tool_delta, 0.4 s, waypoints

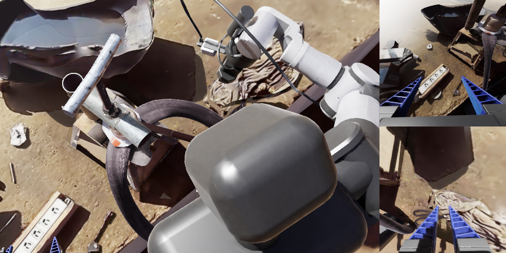R 102 1052 494, -31 95 5, 40 8 91, 27. L -377 922 -10, -14 59 79, 98 -1 18, 103. Camera 1168, 0 95 30, 100 0 0

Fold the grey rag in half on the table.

R480467580515463488499
